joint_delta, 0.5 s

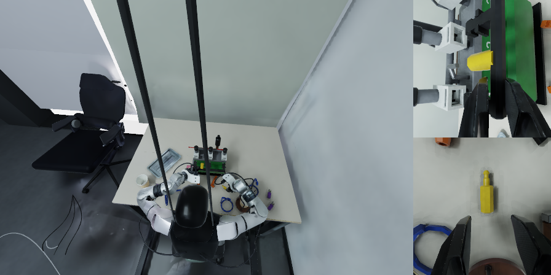R joints -48 -66 30 -17 43 76 34, 269 -177 51, 22 25 -94, 76 -65 0, 37. L joints -55 60 -40 -41 3 45 -32, 320 30 175, 70 -56 -45, -54 -1 -84, 14. Camera -124 -46 1026, 63 4 -77, 9 -100 2

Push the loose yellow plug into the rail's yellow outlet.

R491490514505528487485499 L500500500500500500500486
